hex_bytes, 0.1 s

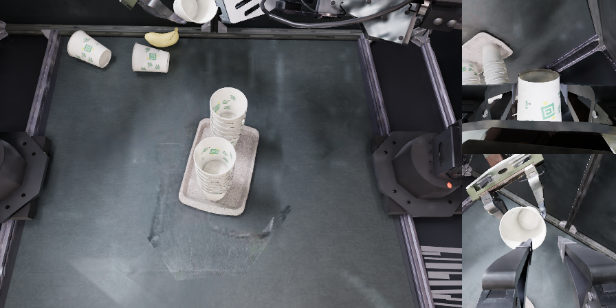R 13 388 472, -55 51 66, 77 0 64, 29. L -61 473 520, 74 63 -26, 55 -33 76, 56. Camera 711, 4 92 40, 100 -5 0

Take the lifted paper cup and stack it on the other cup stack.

8008008008007F77FE8978057F9804800800800475
